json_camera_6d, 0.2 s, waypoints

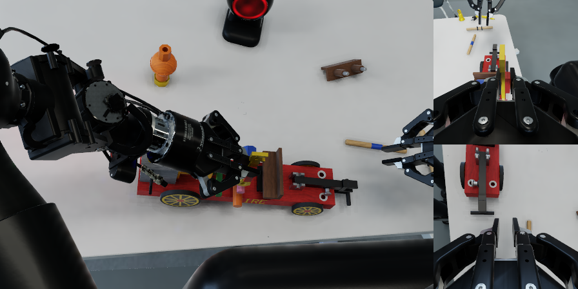R 307 20 887, -65 17 74, 6 -96 27, 21. L 51 34 761, 78 28 56, -2 91 -42, 14. Camera 883, 16 -42 -89
{"right": {"position": [0.307, 0.020, 0.887], "rotation": [-0.753, -0.227, -0.618, 0.064, -0.960, 0.274], "gripper": 0.021}, "left": {"position": [0.051, 0.034, 0.761], "rotation": [0.625, -0.312, -0.716, -0.025, 0.908, -0.418], "gripper": 0.014}}

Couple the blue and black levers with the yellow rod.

{"right": {"position": [0.298, 0.053, 0.897], "rotation": [-0.737, -0.287, -0.612, 0.027, -0.917, 0.398], "gripper": 0.022}, "left": {"position": [0.051, 0.034, 0.761], "rotation": [0.624, -0.312, -0.716, -0.024, 0.909, -0.416], "gripper": 0.000}}
